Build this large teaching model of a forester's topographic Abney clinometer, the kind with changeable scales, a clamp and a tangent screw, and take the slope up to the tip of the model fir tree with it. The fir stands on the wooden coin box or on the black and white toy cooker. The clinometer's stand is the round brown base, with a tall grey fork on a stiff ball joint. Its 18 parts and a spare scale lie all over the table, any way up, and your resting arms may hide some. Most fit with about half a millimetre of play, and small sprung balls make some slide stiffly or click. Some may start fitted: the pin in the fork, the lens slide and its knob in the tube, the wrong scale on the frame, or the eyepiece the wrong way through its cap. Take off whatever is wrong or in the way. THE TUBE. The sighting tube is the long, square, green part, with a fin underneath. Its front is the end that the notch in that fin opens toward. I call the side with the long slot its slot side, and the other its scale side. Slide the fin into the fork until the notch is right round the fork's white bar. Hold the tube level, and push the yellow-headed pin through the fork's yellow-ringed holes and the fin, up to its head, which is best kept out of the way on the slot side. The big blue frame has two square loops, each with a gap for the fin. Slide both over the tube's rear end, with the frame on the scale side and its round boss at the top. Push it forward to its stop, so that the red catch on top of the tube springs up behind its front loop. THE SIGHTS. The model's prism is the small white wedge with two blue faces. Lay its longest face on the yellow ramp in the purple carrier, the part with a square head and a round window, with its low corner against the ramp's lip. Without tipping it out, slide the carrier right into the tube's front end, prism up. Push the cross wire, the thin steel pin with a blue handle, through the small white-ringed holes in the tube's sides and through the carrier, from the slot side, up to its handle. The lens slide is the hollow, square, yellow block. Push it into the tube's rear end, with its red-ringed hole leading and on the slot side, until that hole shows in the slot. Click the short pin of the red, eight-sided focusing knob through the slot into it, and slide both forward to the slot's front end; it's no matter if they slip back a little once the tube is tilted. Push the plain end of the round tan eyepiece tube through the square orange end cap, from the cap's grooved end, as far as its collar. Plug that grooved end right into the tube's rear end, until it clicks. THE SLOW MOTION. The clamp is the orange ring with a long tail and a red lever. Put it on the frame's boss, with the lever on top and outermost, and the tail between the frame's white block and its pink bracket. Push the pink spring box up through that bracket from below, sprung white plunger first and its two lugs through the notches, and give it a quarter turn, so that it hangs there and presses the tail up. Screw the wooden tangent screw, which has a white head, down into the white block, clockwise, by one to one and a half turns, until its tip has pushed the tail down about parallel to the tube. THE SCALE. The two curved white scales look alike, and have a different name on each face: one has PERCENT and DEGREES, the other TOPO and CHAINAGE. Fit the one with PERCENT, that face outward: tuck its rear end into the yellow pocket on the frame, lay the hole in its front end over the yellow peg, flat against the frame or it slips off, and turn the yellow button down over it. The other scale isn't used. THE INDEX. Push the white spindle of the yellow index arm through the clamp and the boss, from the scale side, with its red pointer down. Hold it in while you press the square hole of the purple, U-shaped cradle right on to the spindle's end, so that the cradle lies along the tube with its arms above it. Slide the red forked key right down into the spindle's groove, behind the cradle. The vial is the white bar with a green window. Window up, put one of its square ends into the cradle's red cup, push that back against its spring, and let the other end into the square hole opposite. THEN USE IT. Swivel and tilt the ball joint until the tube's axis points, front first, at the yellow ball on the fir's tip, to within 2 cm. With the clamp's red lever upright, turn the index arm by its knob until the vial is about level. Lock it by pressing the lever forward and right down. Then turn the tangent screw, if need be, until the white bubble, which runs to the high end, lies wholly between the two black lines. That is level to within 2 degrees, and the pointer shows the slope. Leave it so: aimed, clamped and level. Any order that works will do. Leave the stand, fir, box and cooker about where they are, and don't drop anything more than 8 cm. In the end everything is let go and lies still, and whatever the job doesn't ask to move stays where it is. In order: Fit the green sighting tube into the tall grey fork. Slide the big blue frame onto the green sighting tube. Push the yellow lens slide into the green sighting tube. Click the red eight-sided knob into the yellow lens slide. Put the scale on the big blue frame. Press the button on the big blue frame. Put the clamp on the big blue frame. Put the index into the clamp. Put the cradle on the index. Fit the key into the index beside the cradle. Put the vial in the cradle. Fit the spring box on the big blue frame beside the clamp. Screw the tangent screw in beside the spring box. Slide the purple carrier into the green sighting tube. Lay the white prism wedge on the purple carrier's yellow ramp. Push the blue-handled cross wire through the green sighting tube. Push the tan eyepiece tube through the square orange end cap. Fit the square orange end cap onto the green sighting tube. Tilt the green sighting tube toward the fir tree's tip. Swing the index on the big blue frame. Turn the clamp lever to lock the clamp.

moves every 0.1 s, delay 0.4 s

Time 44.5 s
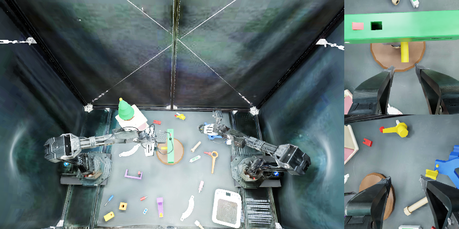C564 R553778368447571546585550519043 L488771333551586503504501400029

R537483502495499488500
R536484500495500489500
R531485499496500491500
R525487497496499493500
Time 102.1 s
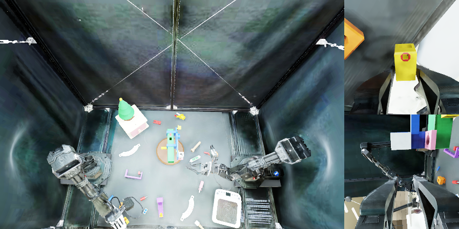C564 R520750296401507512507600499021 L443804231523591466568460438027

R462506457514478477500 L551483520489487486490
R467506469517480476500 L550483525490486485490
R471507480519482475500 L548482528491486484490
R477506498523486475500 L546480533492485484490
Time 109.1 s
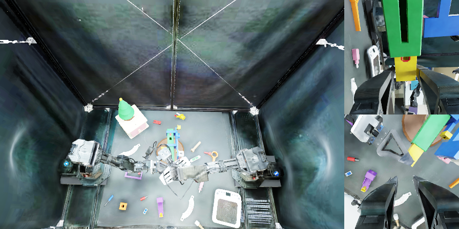C564 R505748296482595524578499562021 L508769301600501502501400501027

L498502515498496500490
L498502515498496500490
L498503515499496501490
L499502514499496500490
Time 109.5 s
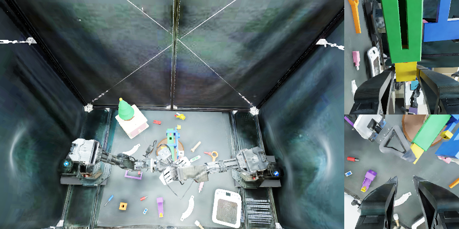C564 R505748296482595524578499562021 L508769303600501502501400501027

L498503512499497501490
L499503512499497500490
L499502509
L499503507
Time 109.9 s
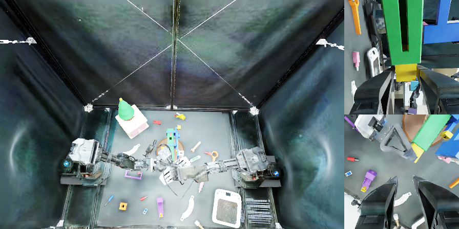C564 R505748296482595524578499562021 L508769304600501503501400502027

L499504507
L500502506
L500504506
L500503506
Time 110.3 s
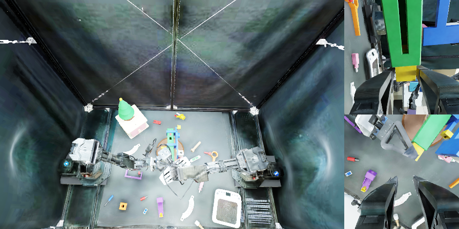C564 R505748296482595524578499562021 L508768305600500503500400502027

L500503506
L500503507
L500503506
L500503505
L500502505
L500503505
L500503505
L500502504499498501490
L500500501497498501490
L500499499496498501490
L501497497496499500490
L500498498
L499500498
L499497498
L499497498
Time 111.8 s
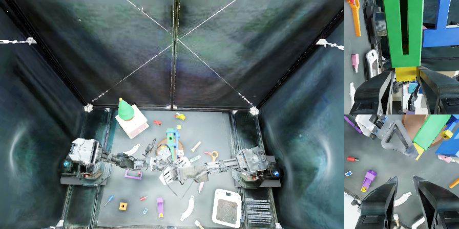C564 R505748296482595524578499562021 L508768306600501505501400505027

L501497499
L502498500
L502499500
L502500500
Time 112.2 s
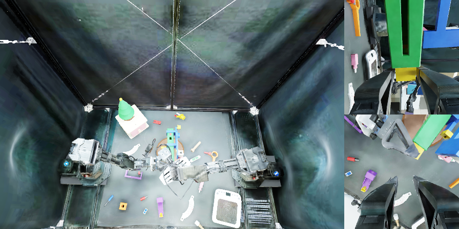C564 R505748296482595524578499562021 L508768306600501506500400506027

L501500500
L500501500
L499501500
L498499500
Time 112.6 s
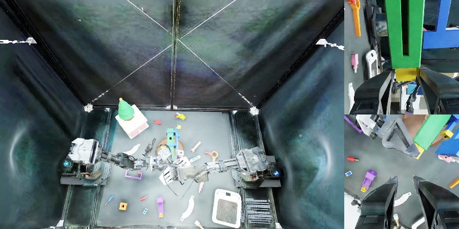C564 R505748296482595524578499562021 L508768306600501506501400506027

L500500500
L501500501
hold
hold
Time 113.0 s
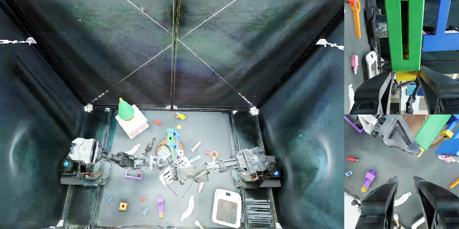C564 R505748296482595524578499562021 L507768308600501506500400506027

hold
hold
hold
hold
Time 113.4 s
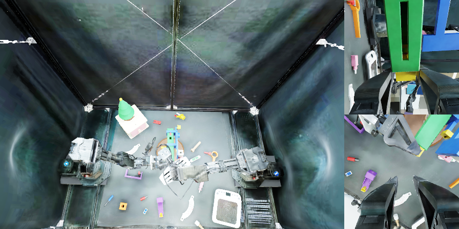C564 R505748296482595524578499562021 L507768308600500505500400506027

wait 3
L501501501499500501518
L501501500499500501518
L501499500500500500514
L501498493
L501498482501505499500
L501498481501505499500
L501499484501504500500
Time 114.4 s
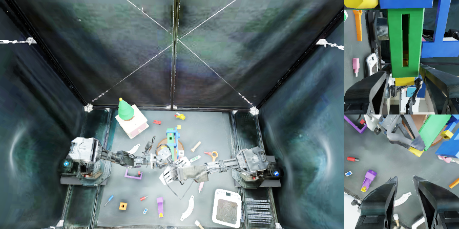C564 R505748296482595524578499562021 L507769313599502511501400508043

L491500491
L479501495502501500500
L465504497
L458506495502501501500
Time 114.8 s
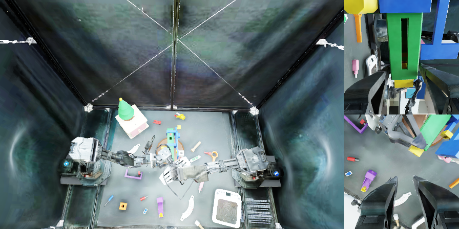C564 R505748296482595524578499562021 L507768310600501507501400507043

L453513494502501505495
L450519492502502509495
L465525490514504513500
L481531489525506516500
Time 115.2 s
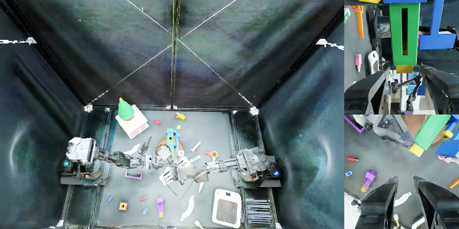C564 R505748296482595524578499562021 L498769308600501506501400505043

L495533487531508518500
L501532486532510517500
L504528486532512516500
L507524487532513515500
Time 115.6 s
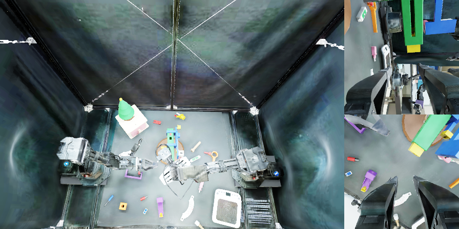C564 R505748296482595524578499562021 L486776305599513503513402489039

L505522487531515514500
L504520486530516513500
L503519486530518513500
L501518485529519512500
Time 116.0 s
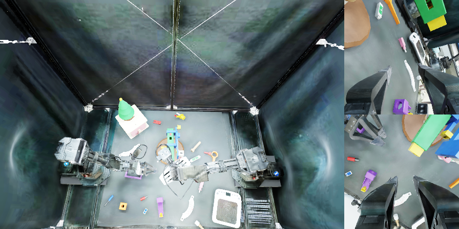C564 R505748296482595524578499562021 L486786301594533499527420446039

L499517486528521512500
L499515486527522511500
L498513486526523511500
L496512485526524511500
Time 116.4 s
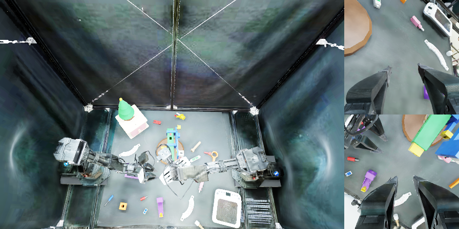C564 R505748296482595524578499562021 L487794296586550494522453415039

L495509485524525510500
L494508485523526510500
L493506486522528510500
L492505485521528510500
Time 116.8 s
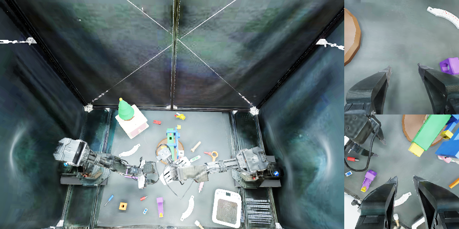C564 R505748296482595524578499562021 L485800292575565490497488401039

L496501490512518505500
L500498495505507502500
L503496498
L503496499
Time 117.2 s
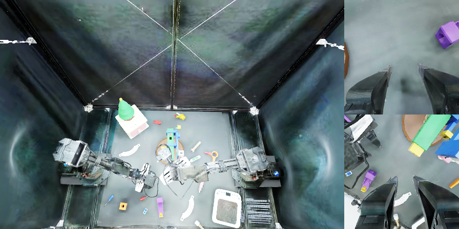C564 R505748296482595524578499562021 L482803287561578486461514409039

L503496499
L504496498
L503497499
L502498499
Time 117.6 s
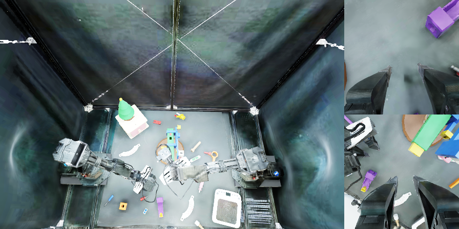C564 R505748296482595524578499562021 L481804286558580486454518413039

hold
hold
hold
hold
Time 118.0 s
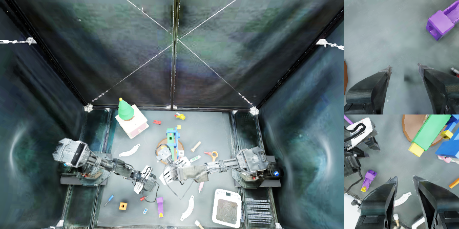C564 R505748296482595524578499562021 L482803286559580485455517412039

hold
hold
hold
L496501496507512503500
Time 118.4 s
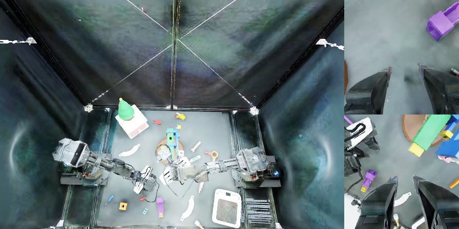C564 R505748296482595524578499562021 L482803285559580485455517412039

L491503491514523506500
L487503488517530508500
L485502487516532509500
L484500488515533509500
L484499488514533508500
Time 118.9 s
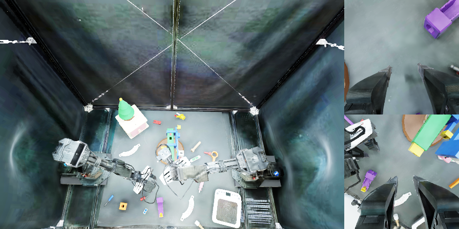C564 R505748296482595524578499562021 L481803284554583485443523421039

L483498488513534508500
L483496488512535508500
L481495489511535509500
L481494489510535508500
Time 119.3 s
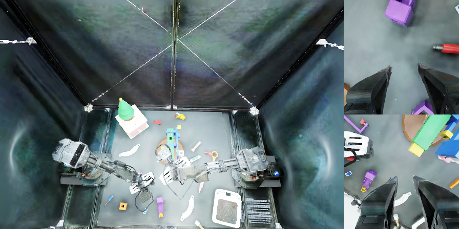C564 R505748296482595524578499562021 L475803280538591483414528458039

L480492490508536508500
L479492490507537509500
L479490491505536509500
L478489491504536509500
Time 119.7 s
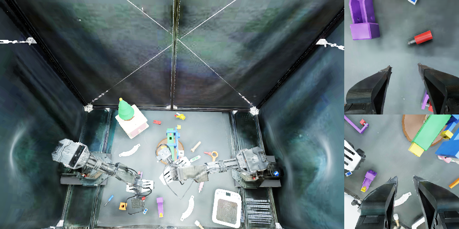C564 R505748296482595524578499562021 L469802275521596483402522504039

L478488491503537509500
L477487491502537510500
L477486492501537510500
L476485492500537511500
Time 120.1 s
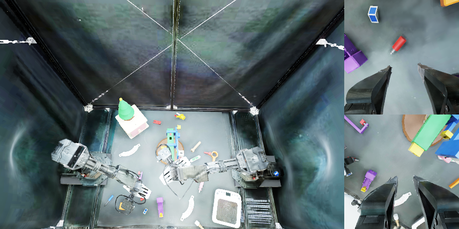C564 R505748296482595524578499562021 L463798272503599485414511550039

L492490493499530510500
L508496493498524510500
L525507496499511508500
L535514500500501505500
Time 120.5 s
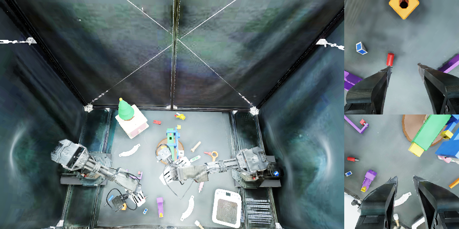C564 R505748296482595524578499562021 L455793268487598489447502584039

L534517503500496503500
L529516505500496503500
L517510504500498502500
L506506504
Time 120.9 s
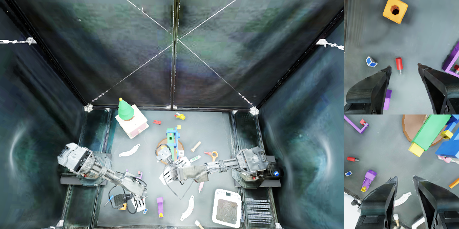C564 R505748296482595524578499562021 L462793265478597491464501593039

L500503504
L499503504
L499503504
L499502503
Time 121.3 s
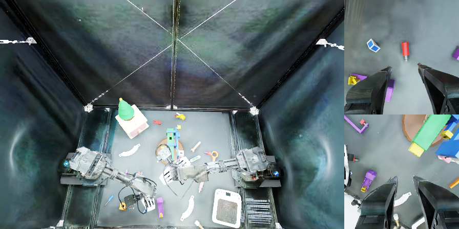C564 R505748296482595524578499562021 L470797265477597490461500592039

L499502503
hold
hold
hold
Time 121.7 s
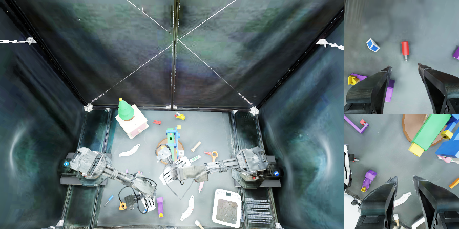C564 R505748296482595524578499562021 L470797266477597490461500592039

hold
hold
L497502503506488500500
L493505506512476499500
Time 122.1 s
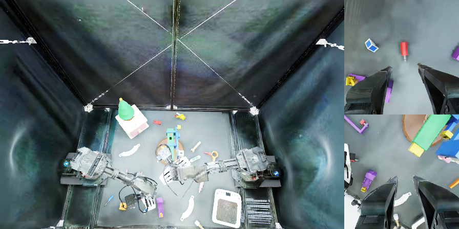C564 R505748296482595524578499562021 L469797266476597490461500592039

L491506507516470497494
L487506505517469495494
L488504505516469493500
L488503505515469492500
L490502505514469490500
L490502505513468489500
